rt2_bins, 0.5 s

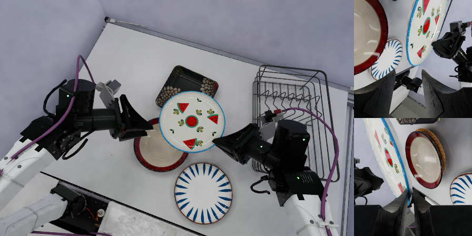R 323 -73 184, 35 74 -57, -25 -51 -82, 7. L 282 138 209, 50 -68 -54, 33 -43 84, 40. Camera 155 -5 774, 31 11 -94, 33 -94 0

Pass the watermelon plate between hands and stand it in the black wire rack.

0 128 129 129 129 128 129 255 148 106 104 121 133 131 146
